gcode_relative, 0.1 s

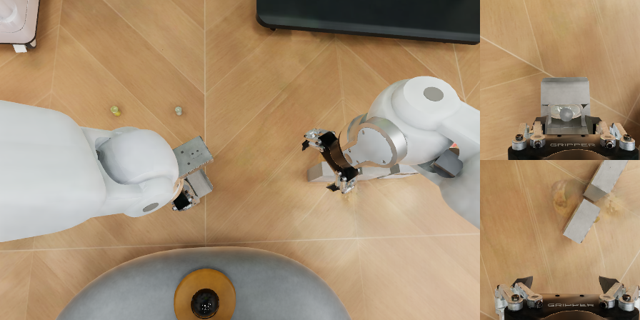R 417 -238 184, 0 0 -100, -87 -49 0, 88. L 390 41 124, 7 -12 -99, -88 -47 0, 51. Camera 306 -3 776, 21 -12 -97, -5 -99 11

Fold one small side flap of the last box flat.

T1 G91 G1 X0.0 Y0.0 Z0.0 A0.0 B0.0 C0.0 S88.4
T2 G91 G1 X0.5 Y0.7 Z-0.3 A0.0 B0.0 C0.0 S49.6
